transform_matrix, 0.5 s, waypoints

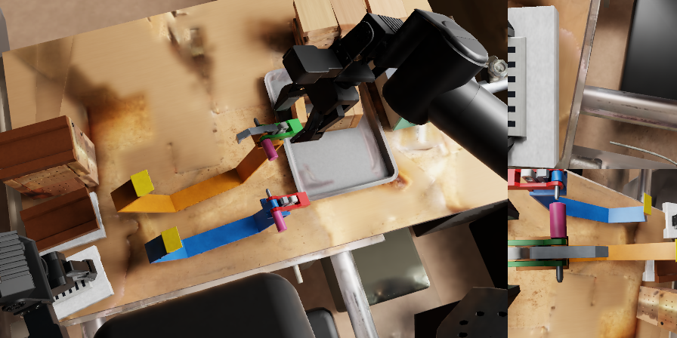R 417 -188 179, -9 61 -79, 99 14 -1, 57. L 274 252 72, -1 -1 -100, -17 99 -1, 83. Camera 118 -40 932, 30 -8 -95, -27 -96 0
right matrix: -0.098 0.991 -0.094 0.417 0.783 0.135 0.607 -0.188 0.614 -0.014 -0.789 0.179; gripper: 0.057
left matrix: -0.985 -0.171 -0.011 0.274 -0.171 0.985 -0.011 0.252 0.013 -0.009 -1.000 0.072; gripper: 0.083

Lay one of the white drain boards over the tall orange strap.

right matrix: 0.031 0.999 -0.020 0.462 0.968 -0.025 0.248 -0.252 0.248 -0.027 -0.968 0.149; gripper: 0.082
left matrix: -0.944 -0.326 0.052 0.306 -0.329 0.941 -0.083 0.180 -0.022 -0.095 -0.995 0.192; gripper: 0.041
